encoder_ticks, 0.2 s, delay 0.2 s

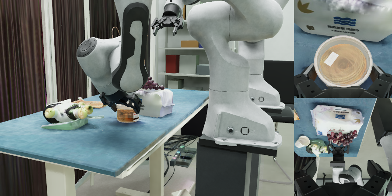R joints 11 -31 -10 -152 44 112 23, 356 -97 328, -4 71 -70, -100 -5 0, 85. L joints 92 44 -64 -155 -4 155 74, 369 219 41, 4 -71 -70, -100 -6 0, 85. Camera -151 1079 279, 44 -88 -19, -89 -45 0
2168,1697,1929,324,2548,3327,2313,85,3098,2543,1317,284,2002,3809,2888,85

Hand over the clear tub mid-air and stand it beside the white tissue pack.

2168,1699,1930,322,2547,3329,2310,85,3116,2536,1304,286,2002,3793,2888,85
